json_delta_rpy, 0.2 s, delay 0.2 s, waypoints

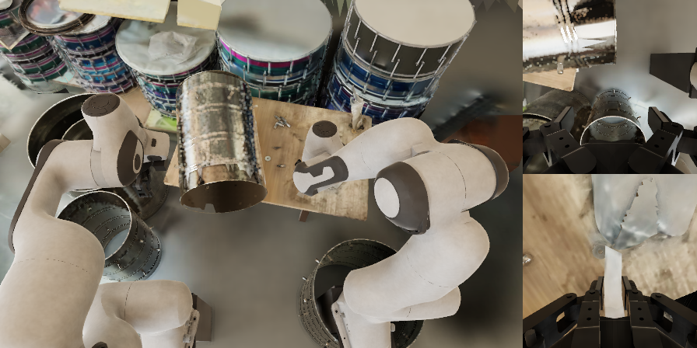R 434 -184 60, 0 -1 -100, -64 -77 1, 20. L 335 307 316, 2 0 -100, -100 0 -2, 85. Camera -87 30 1123, 46 -3 -88, -5 -100 1

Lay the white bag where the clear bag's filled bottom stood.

{"right": {"position": {"x": 18.4, "y": -31.0, "z": 110.0}, "rotation": {"roll": 0.2, "pitch": 0.5, "yaw": 0.5}, "grip": 0.00}}
